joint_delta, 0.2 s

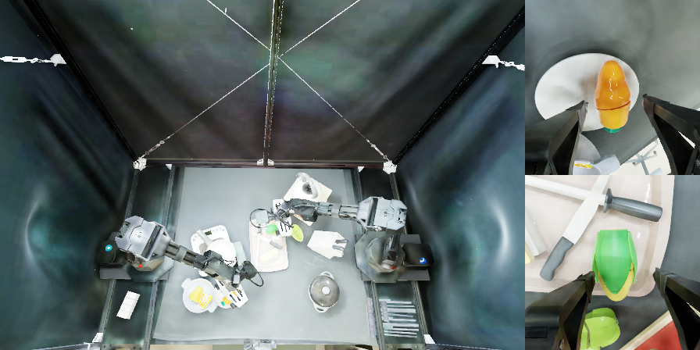R joints -20 18 15 10 44 -36, 123 -45 43, -3 24 -97, 98 19 2, 58. L joints -17 14 26 -18 48 -47, -160 138 27, -24 2 -97, -73 -66 17, 53. Camera -248 43 1250, 45 -2 -89, 0 -100 3

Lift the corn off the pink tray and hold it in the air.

R506512511501493499501 L499499503500499501499
